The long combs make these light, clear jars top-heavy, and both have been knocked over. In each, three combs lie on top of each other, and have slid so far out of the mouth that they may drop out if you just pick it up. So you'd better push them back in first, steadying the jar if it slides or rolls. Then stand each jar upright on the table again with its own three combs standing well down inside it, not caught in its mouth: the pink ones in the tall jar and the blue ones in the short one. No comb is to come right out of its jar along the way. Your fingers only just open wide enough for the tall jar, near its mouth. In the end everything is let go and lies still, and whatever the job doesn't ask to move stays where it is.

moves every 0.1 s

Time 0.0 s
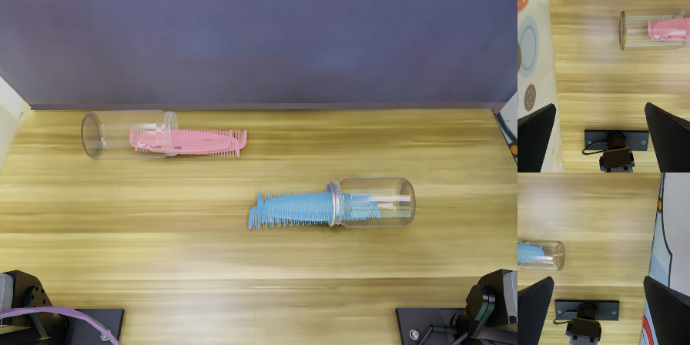C558 R589569337499588547600500503087 L412569337499587549600500502087

R498505498500495500460 L509506497501505499460
R496510495501491501460 L517513495502509498460
R492514493503485502471 L527518491503515497460
R490511491506481503492 L536518489505520497461
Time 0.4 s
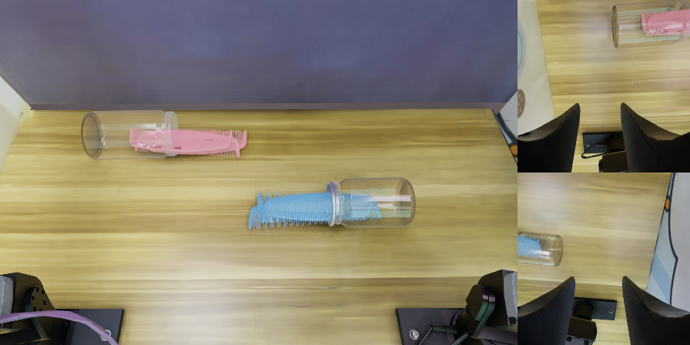C558 R588576336494590544599501511043 L416575335504587548600499495030

R491506491506483502495 L532513490505518497470
R490507492506481503500 L532515490505519496489
R490510493506480503500 L534518491505520496500
R491509494506482503500 L531516491504519496500
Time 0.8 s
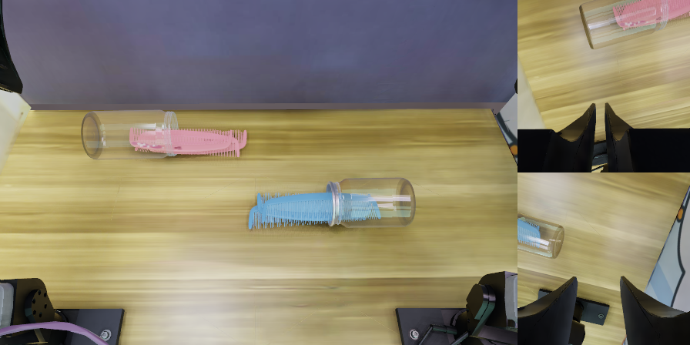C558 R585581333484589543596504528041 L426582332515585550597496477008

R490508494507481503500 L532516490504519496500
R489510494507480503500 L534518490505520496500
R490508495507482503500 L531516490504519496500
R490508495507482503500 L532516490504519496500
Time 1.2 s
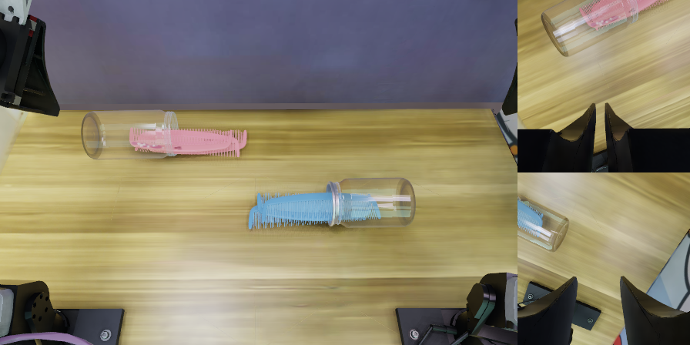C558 R583587330474588540589506545041 L435589329527583549591494459008

R490510495507480504500 L534518490505520496500
R491508495507482503500 L531516490504518496500
R490509496508481503500 L531516489504519496500
R489510495508480504500 L534518489505520495500
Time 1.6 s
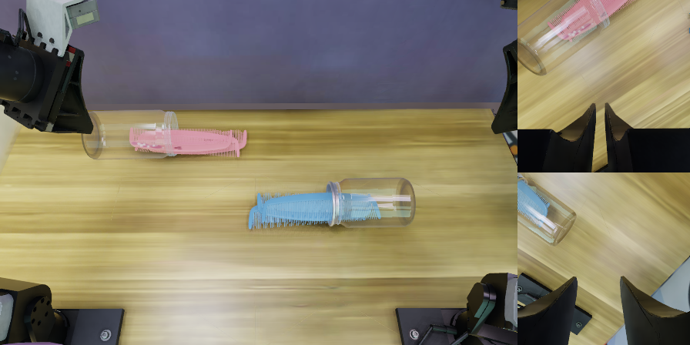C558 R581592327465586536580508560041 L445595327538580546582494443008

R490508496507483504500 L531516488504518496500
R490509496508482504500 L531517487503519496500
R489510495508480504500 L533518489504520495500
R491508496508482503500 L530516489503518496500
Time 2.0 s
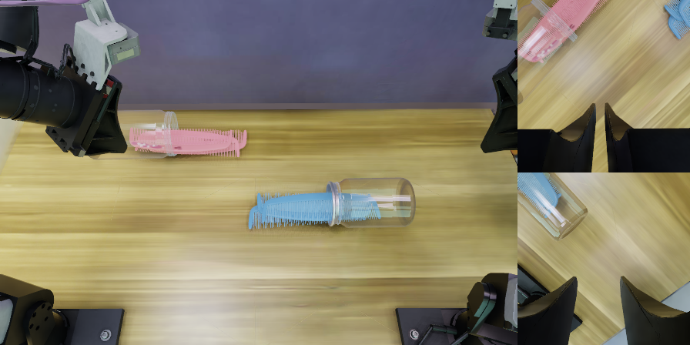C558 R578598324456585530568509573041 L455603324549578540570493429008

R490509496508482504500 L531517487503519496500
R490511495507481504500 L534518488504520495500
R491509495507483504500 L529517487503518496500
R490510495507482504500 L529518486503518496500
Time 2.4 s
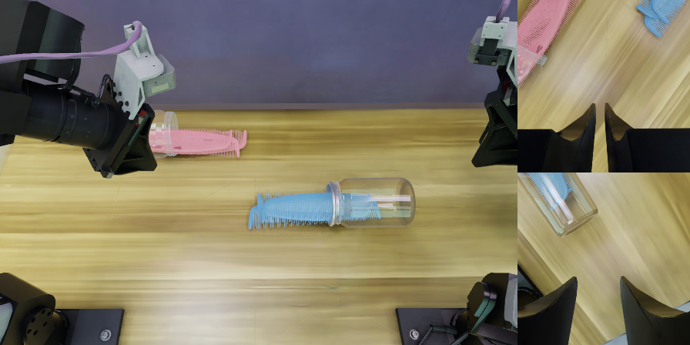C558 R576603322450583524553508584041 L464609321558574534556494417008

R489512493506481505500 L533520487504520495500
R490511494506483504500 L529519487502518496500
R490512495506482505500 L529521485501519497500
R489514494505481505500 L532521486503520496500
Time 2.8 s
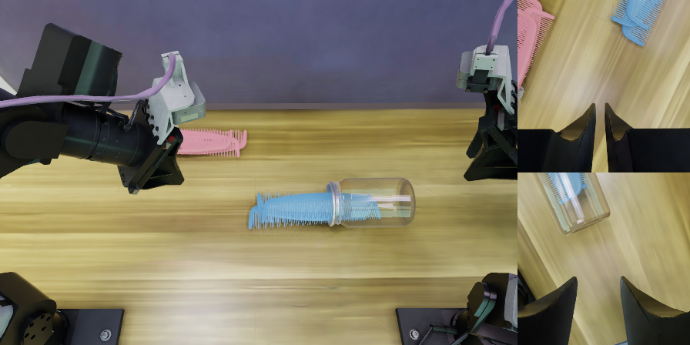C558 R574608319444581517537506593041 L474616319566571526540495409008

R490513495504483505500 L528519486502518497500
R489513495504483505500 L527520485501519497500
R489512495505483505500 L528518487502518496500
R489512494504484505500 L527518486502518496500
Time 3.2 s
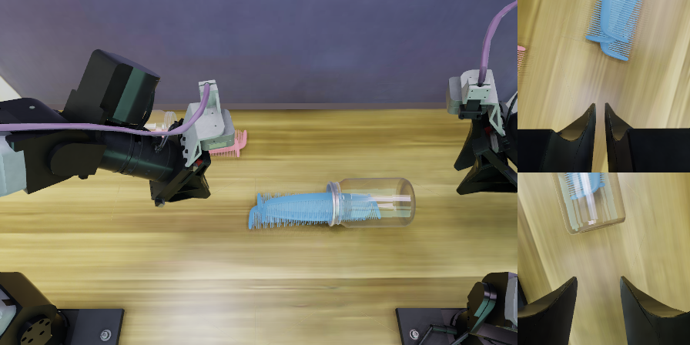C558 R573614317440580509522505598041 L483622316571568516524497403008

R490507496504488505500 L518513487501514498500
R490505497503489504500 L515510489501512498500
R490504497503490504500 L515508492502511497500
R491505497502491504500 L515509491501511497500
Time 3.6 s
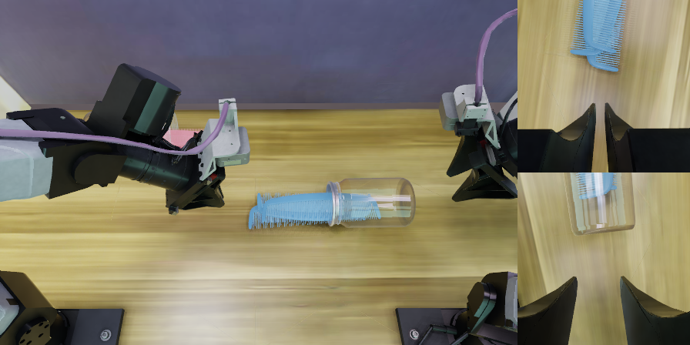C558 R572616316439579504511503599041 L488626314573567509514498401008

R492504497502493504500 L512509491501510498500
R492503498502494504500 L511507492501509498500
R492501499501495504500 L508504493501507498500
R492501499501496504500 L508503493500507498500
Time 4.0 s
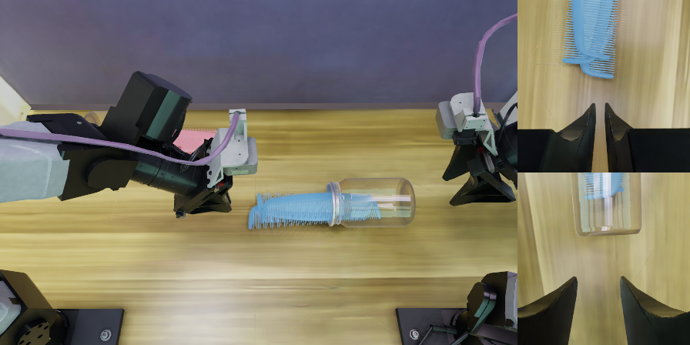C558 R571618315438579501505503600041 L490628313574567506509499400008

R492501499501496504500 L508504493500507498500
R492502498501495504500 L510505493500507498500
R492501499501496504500 L510504494501507497500
R493500499501497504500 L507502494501506498500
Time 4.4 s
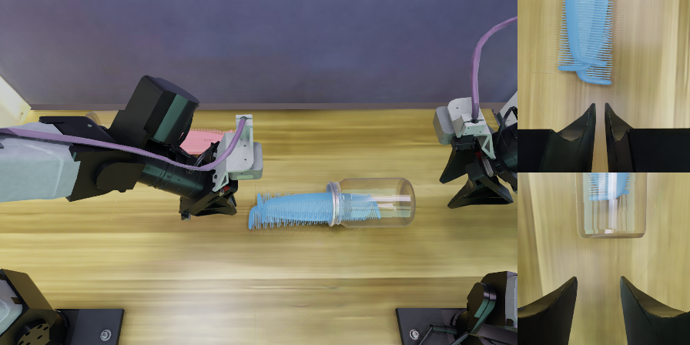C558 R570619314438578499502503600041 L492630313575566504505499400008

R494499500501498503500 L504501494500505498500
R494498500501499503500 L503500494500504498500
R494498500500499503500 L503500495500504499500
R494498500500499503500 L503500495500504499500
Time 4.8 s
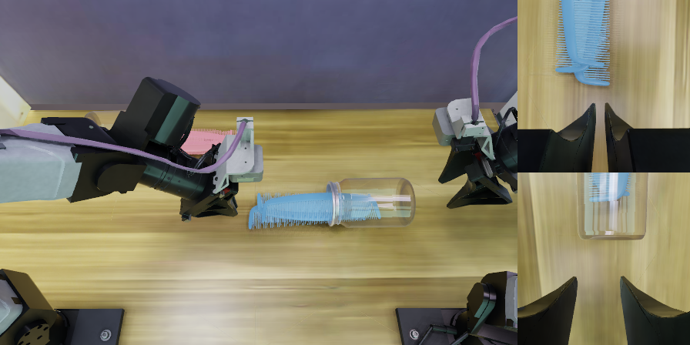C558 R570619314437578499500502600041 L492630312575566502503500400008

R495499500500500503500 L503500496500503499500
R497499500 L502500498
R498499500
hold
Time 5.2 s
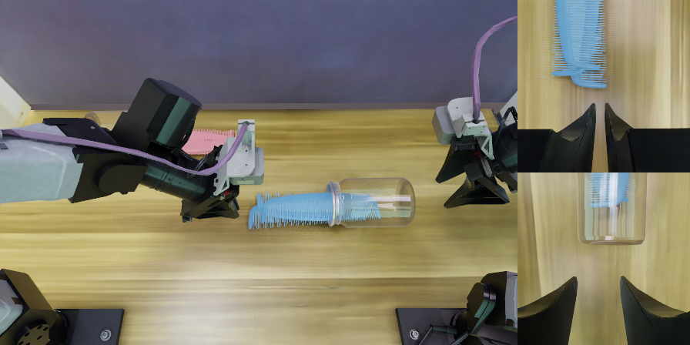C558 R569619314435576499500502600041 L493630311576565501501499400008

hold
hold
hold
R500506501 L501507502
R499512503 L502515503
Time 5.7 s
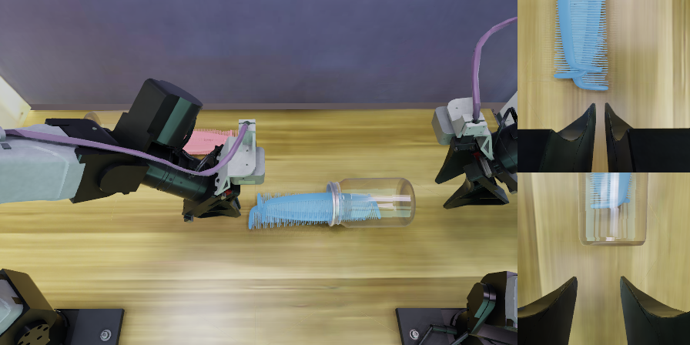C558 R569620314435576498500503600041 L494631312576565501501500400008

R498518504 L501523503
R498520506 L500527503
R498520505 L500524503
R498521505500503500500 L500521503
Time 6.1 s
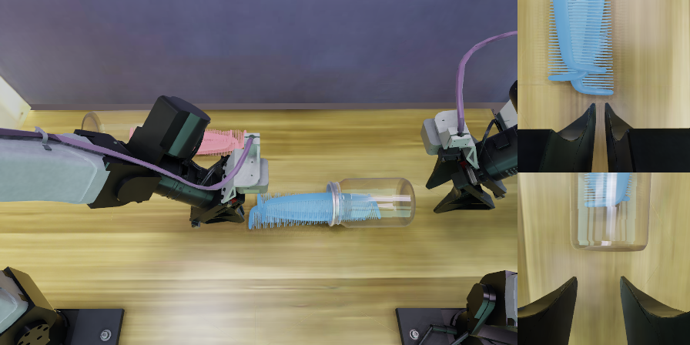C558 R568626315435576498499502600041 L495639313576565501501500400008

R498519505499503500500 L500515503
R498517504499503500500 L499511503
R498515504 L498506502
R498513503 L498503501
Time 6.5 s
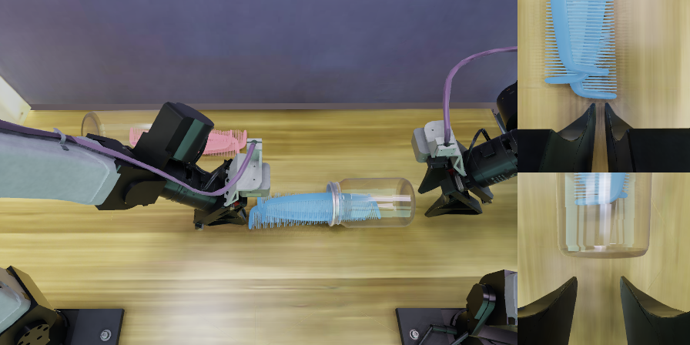C558 R567632316435576499500502600041 L496642313576565500500500400008

R493507503 L498503500
R489503502 L497503500
R482501502 L497503501
R477499502500503500500 L497503501
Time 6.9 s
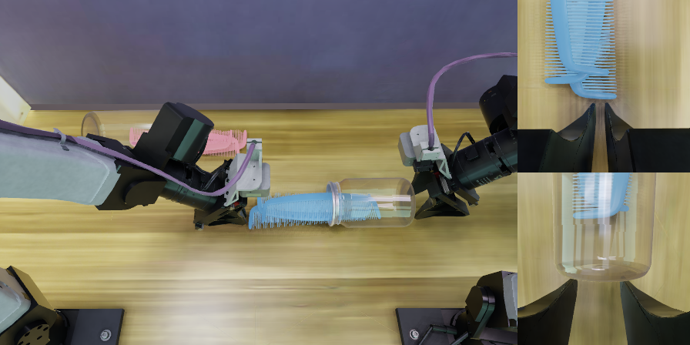C558 R563634317435576497498502600041 L496642313576565500500500400008

R473497501500504500500 L497503500
R473496501499505500500 L498503500
R476496500498506500500 L498503500
R484497500498506501500 L498503500
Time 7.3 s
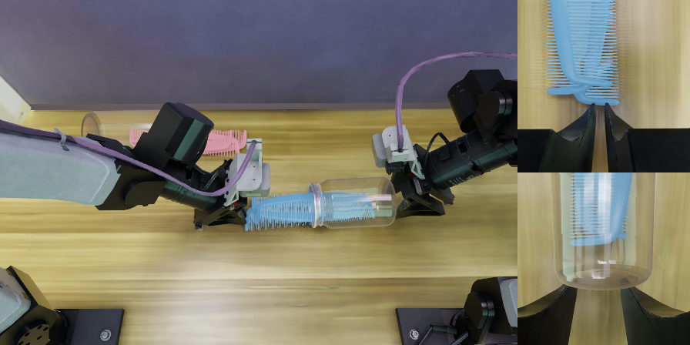C558 R555634317436577497498502600041 L496642313576565500500500400008

R487497500499505501500 L498503500
R488497502500504501500 L498503500
R487496502500503500500 L498503500
R489496502500503500500 L498503500
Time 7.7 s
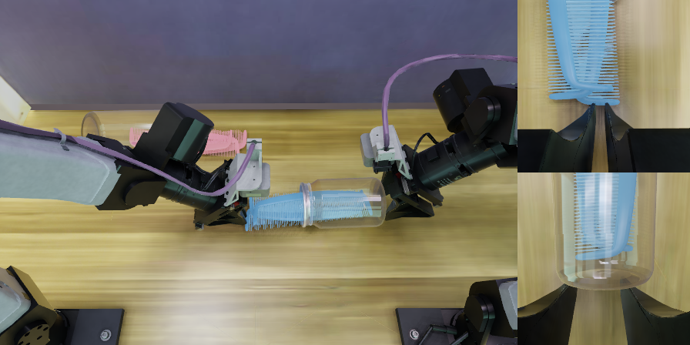C558 R551635316436577496499504600041 L496642313576565500500500400008

R491496503501503500500 L498503500
R492496504502503500500 L498503500
R492497504502503500500 L498503500
R493497503502503500500 L498503500
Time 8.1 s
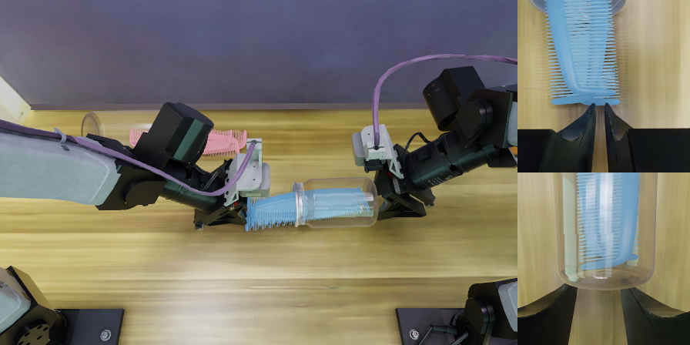C558 R548634316436576497499504600041 L496642313576564500500500400008

R496497503502503500500 L498503500
R498497503502503500500 L498503500
R499497504502502499500 L498503500
R500497504502502499500 L498503500
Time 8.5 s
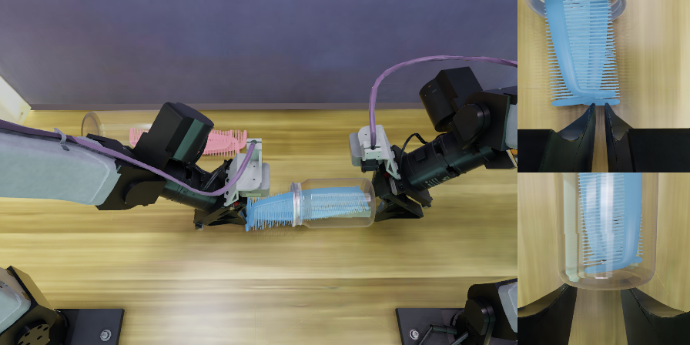C558 R547635316436576496500505600041 L496642313576564500500500400008

R500497505503502499500 L498503500
R501497506503502499500 L498503500
R501497505503501499500 L498503500
R501499503 L498503500
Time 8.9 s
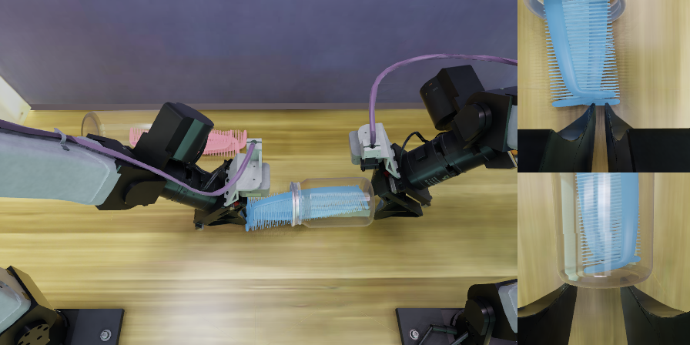C558 R547634316436577498502503600041 L496642313576564500500500400008

R501499502 L498503500
L498503500
L498503500
L498503500
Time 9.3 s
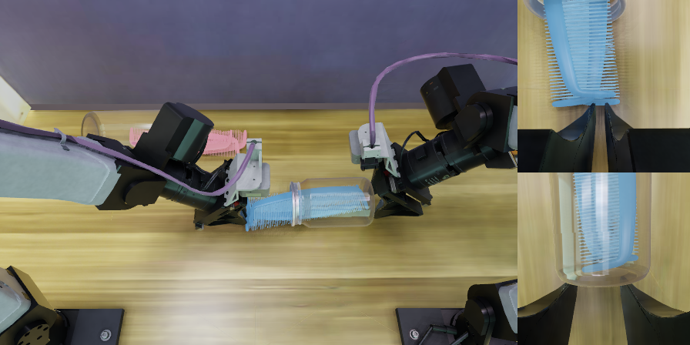C558 R547634317436577499502502600041 L496642313576564500500500400008

L498503500
R506491502500501502469 L492490500500499502531
R512482503500501504469 L486477501501499503531
R500468514501501505483 L477459505503499503518
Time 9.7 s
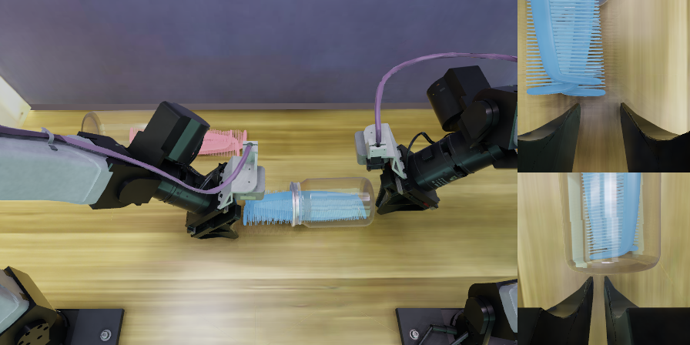C558 R549632315437577497504507600010 L490641310572569496500494400039

R483455530506500507500 L474443517508498501500
R472456533505500508500 L480436530513499497500
R468466526500500507500 L483439535515500495500
R470476519496501505500 L483450531513502496500
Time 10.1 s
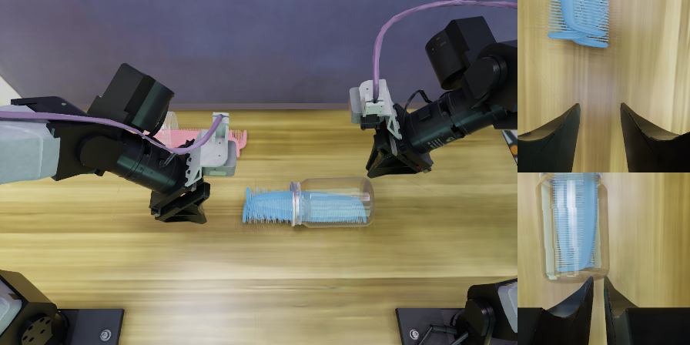C558 R542620325433574503502498600010 L479630313567574499505494400039

R471481518495502505500 L479458529512503497500
R471482520496502505500 L477461530513503496500
R471483522497502505500 L475462532514503496500
R471486522498502505500 L474465532514504496500
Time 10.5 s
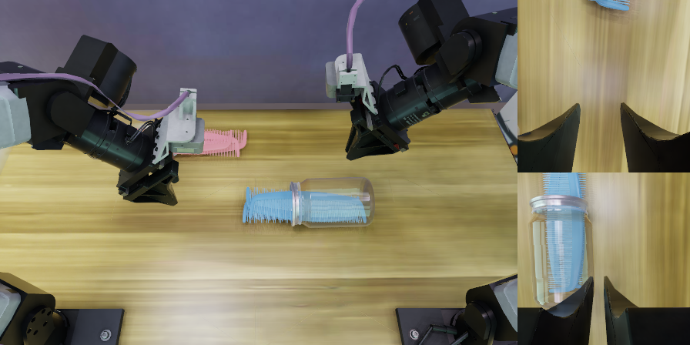C558 R534616331431573502503500600010 L467625319565576502507496400039

R471489522498502505500 L473468534514505497500
R471492522497502504500 L472473534513505498500
R478494517497502503500 L482477528512505498500
R479496517498502503500 L481478527512505498500
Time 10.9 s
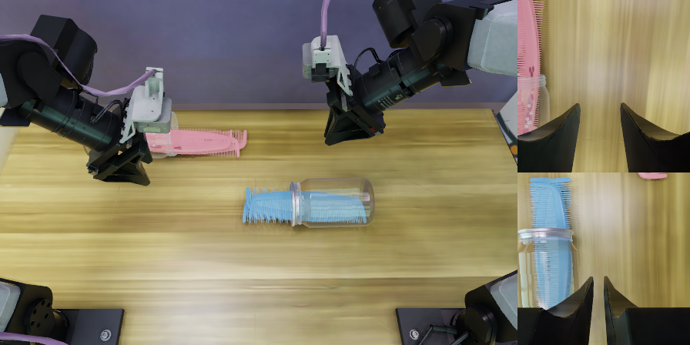C558 R526614337430571502504501600010 L457622326563577504506500400039

R477498519499501503500 L476478528511504498500
R473500523499501503500 L469479533512503499500
R480501517498501503500 L479480528512504499500
R480504517498502502500 L478481528512504500500
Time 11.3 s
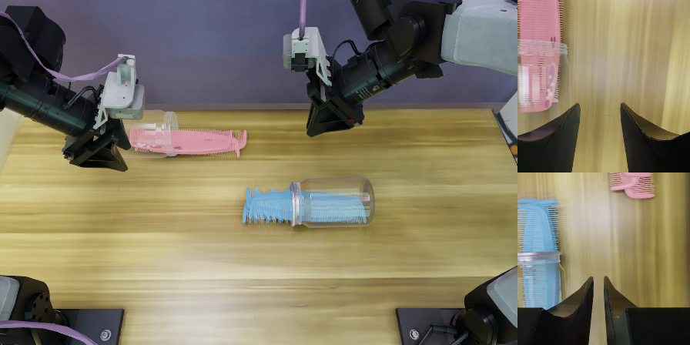C558 R520615342428569502505501600010 L447621332562578506506503400039

R478506520499501503500 L474482529511503500500
R473508523499501503500 L466483533511502501500
R481508517 L475483527510503501500
R480510517 L475484527511503502500
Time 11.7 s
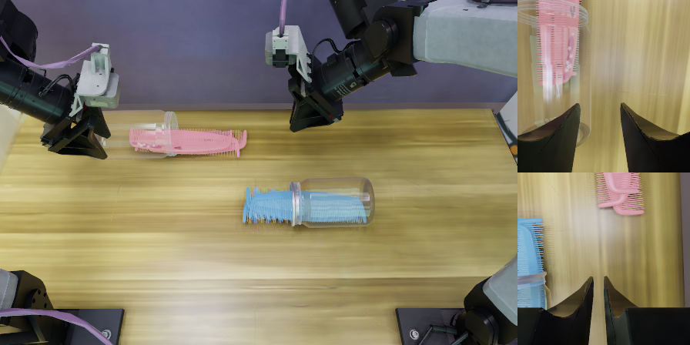C558 R513618347427568502505502600010 L438621338562578508506505400039

R477512521499501502500 L470485528511502503500
R475516523 L464487530510501503500
R481515517498501501500 L471487526509502503500
R484514515 L475487524509502504500
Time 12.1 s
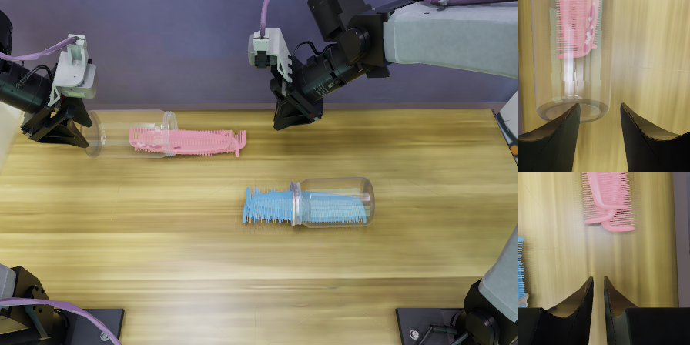C558 R506623351426567502505503600010 L428621344561579511506509401039

R485511516500502502500 L478488521508502504500
R485511516 L477489519507501504500
R488512513 L479490517506500504500
R490510511 L481491515506500504500
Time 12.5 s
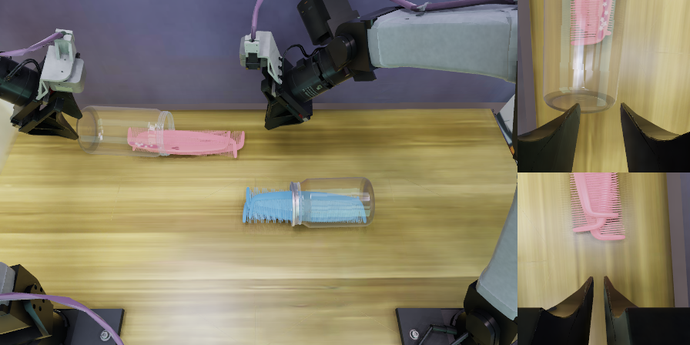C558 R503627354425566503506503600010 L423621348560579513505512401039

R492506510 L486491512505500503500
R493505510 L486491511504500503500
R492505511 L486492511504500504500
R492507511 L485492512504499504500
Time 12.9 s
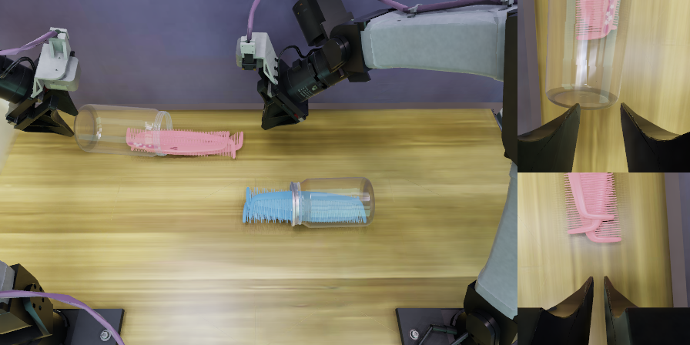C558 R501628355425566503506503600010 L421621350560579513504514401039

R492508510 L485492511504499504500
R492508510 L484493511503499504500
R493505509 L487493509503499503500
R495503508 L489493508503499503500
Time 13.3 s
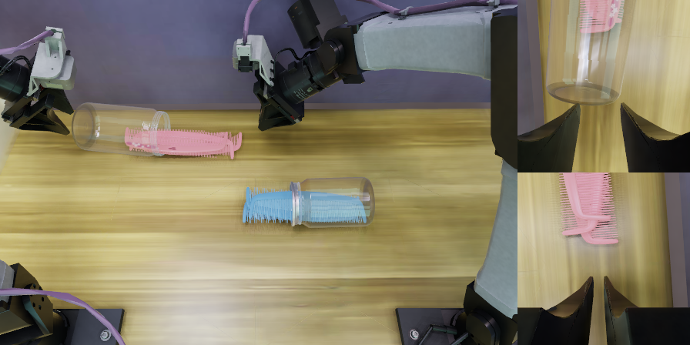C558 R500630356425566503506503600010 L419622351559580513504514401039

R496502508 L492491507503499503500
R496502507 L495489507504500502500
R497503507 L496489507504500502500
R497503507 L496488508504500502500
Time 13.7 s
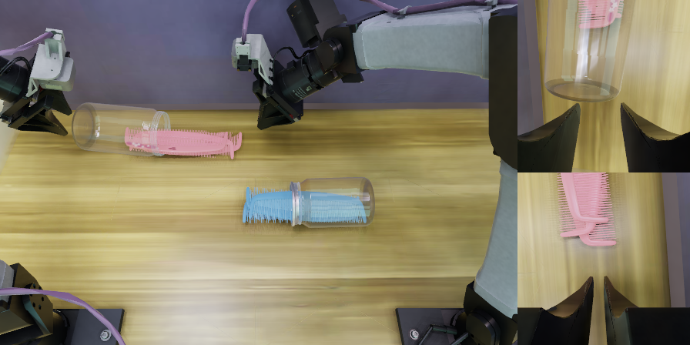C558 R500630357425566503507503600010 L418622351557581514504514401039

R498503505 L496489507504499501500
R499501503 L498491505503499501500
R499500502 L499494502
L500495501
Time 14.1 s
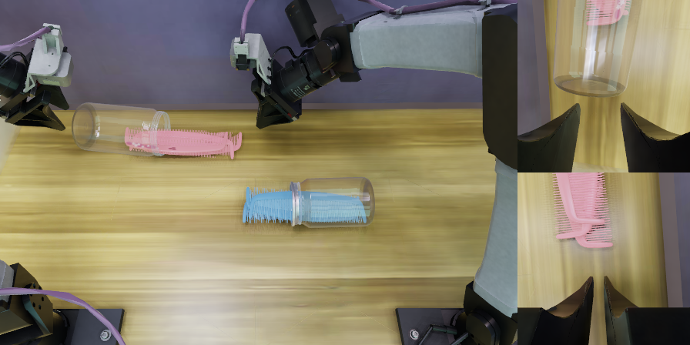C558 R499630358425566503507503600010 L417620352557581515504516401039

L500495501
L500496500
L500496500
L500496500
L500497500
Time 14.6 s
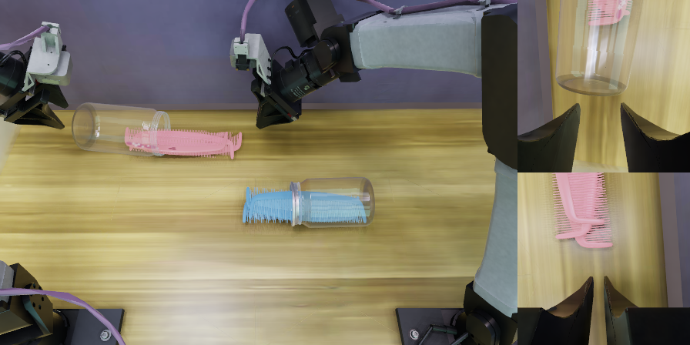C558 R499630358425566503507503600010 L417619352556581516504517402039

hold
hold
hold
R496500496500501501500 L496501505500501501500
R493500492500502501500 L493501510500502503500
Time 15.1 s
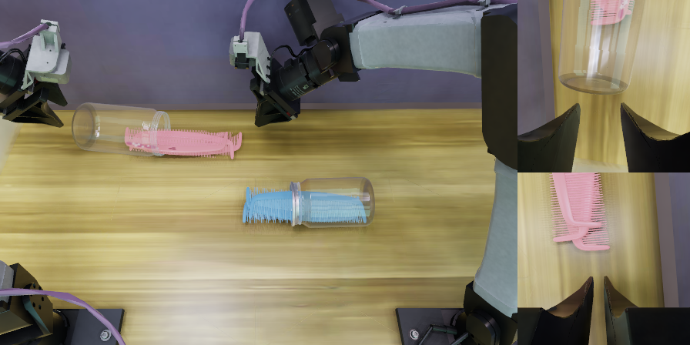C558 R498630359424564505507501600010 L416618353556581517504518402039

R495502488 L493502510499503503500
R498504483497502498500 L493508508497503503500
R501503484498503498500 L494512506497504503500
R500500486499503499500 L494512507497504503500
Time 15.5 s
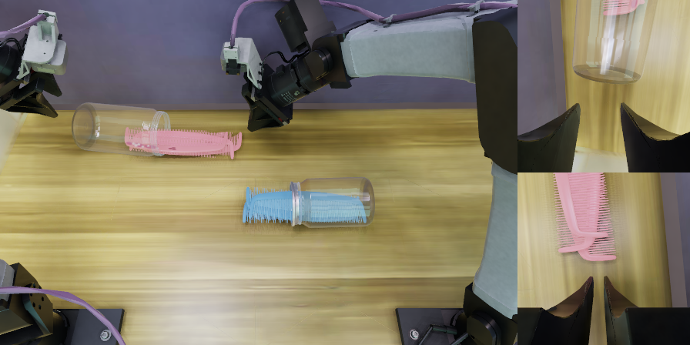C558 R495632357424565505509502600010 L414616357553583518502519402039

R501497486499503499500 L494511506497504503500
R502493489 L496511505497504502500
R501492488 L496512505497504502500
R501491488501502501500 L496511506497504502500
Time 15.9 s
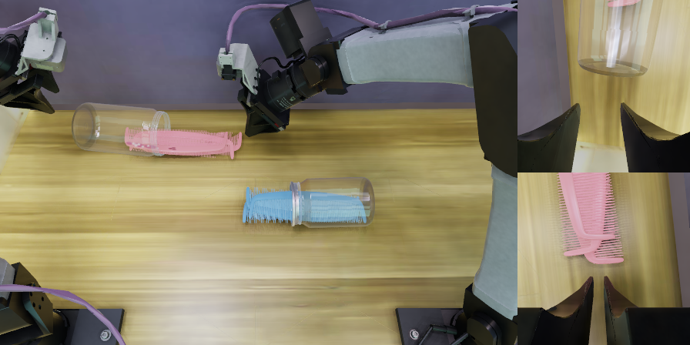C558 R494633355425566506511503599010 L412616359551584516500519402039

R501492488 L497511505498503502500
R503492490 L499512502498503501500
R505492492 L500511500497503501500
R505492493 L501511500497503500500
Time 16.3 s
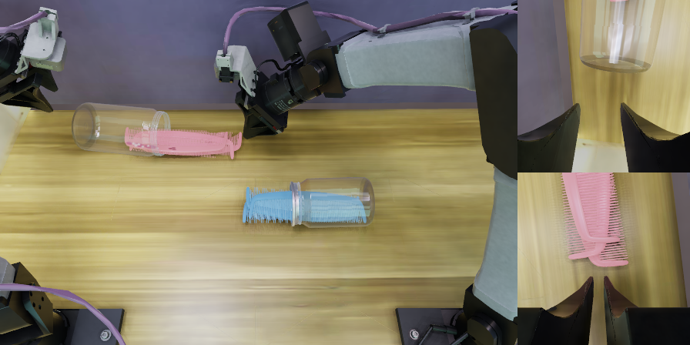C558 R493633354425565507511503599010 L412616359550585516500519402039

R505492493 L501511501498503500500
R505492494 L501512500497503500500
R503492496 L502510500498502500500
R502496497 L502506500
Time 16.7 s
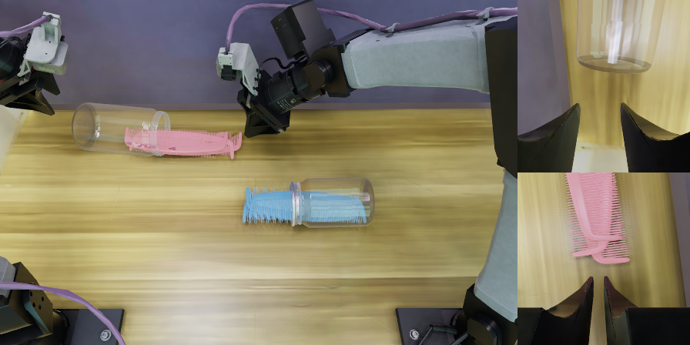C558 R494630353424565508512502599010 L411619359550585514498517401039

R502500497 L502502500
R501502498 L501502499
L501502499
L501502499
L501502498
L501502498
L501502498
L501502498
L501502498
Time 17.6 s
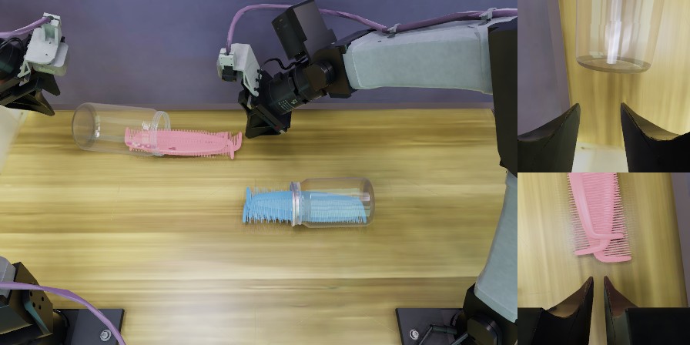C558 R494630352424565508512502599010 L411619359550585514498517401039

hold
hold
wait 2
R499511503 L500507500
R498521506 L500514501
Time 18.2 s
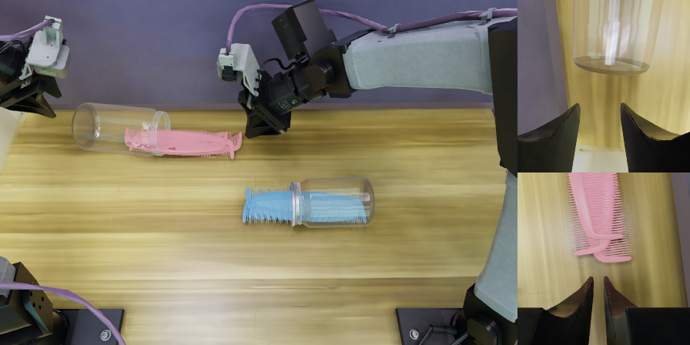C558 R494630353424564508512501599010 L411621359550585513498517401039

R498529508 L500521500
R500540506497500498500 L499525500499499500500
R502541503496500497500 L499526499
R502535502496500497500 L499525499
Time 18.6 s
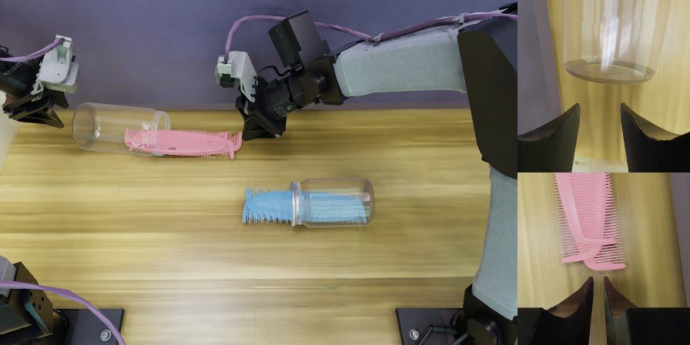C558 R492636355424564509512501599010 L411629359550585514498517402039

R502524502497500498500 L499520499
R502519502 L499517499499498499500
R502515503 L504510499
R502515503 L509505498
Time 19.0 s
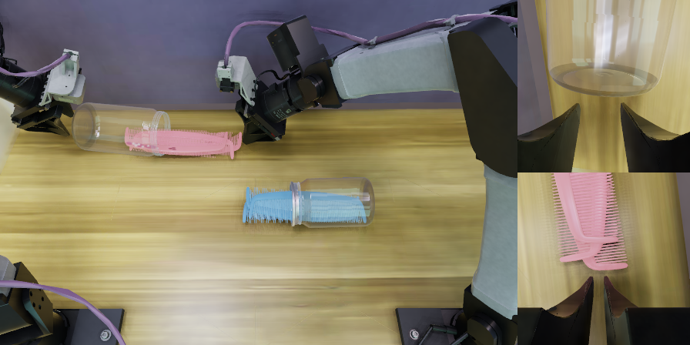C558 R493638355424565508512501599010 L412634359550586514498517401039

R502515502 L518501498
R502515502 L524499498
R501512501 L530495498
R501506501 L533490498
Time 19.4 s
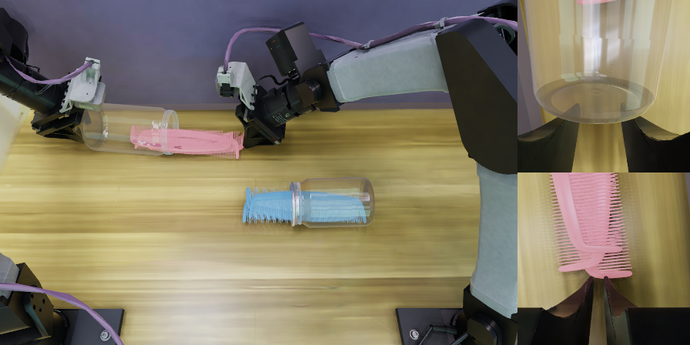C558 R493641354425566507512503599010 L420637358550586511497515401039

R501502501 L524487499502497500500
L522488499501497500500
L520490500501497500500
L522491499501497500500
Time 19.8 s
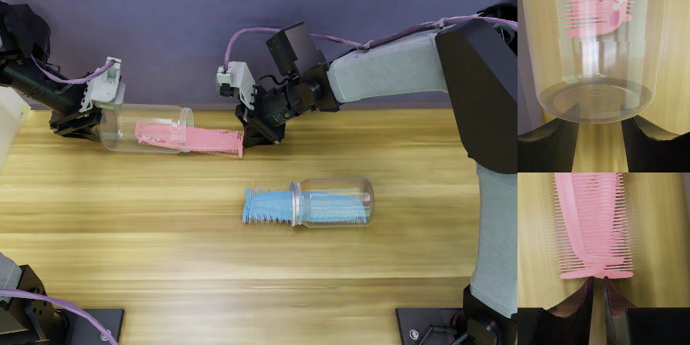C558 R492641355425565507512502599009 L427636357550586511497515401039

L516491499501497499500
L513490499502497499500
L511491500502498499500
L513490500
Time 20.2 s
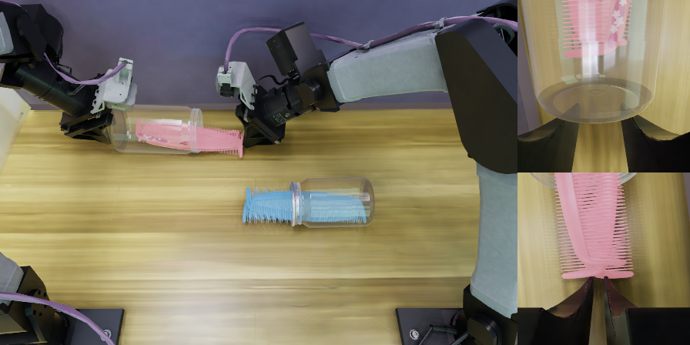C558 R492641355424565507511503599009 L431636356550586511498514401039

L512490501
L510490501
L510491501502498499500
L511491501502498500500
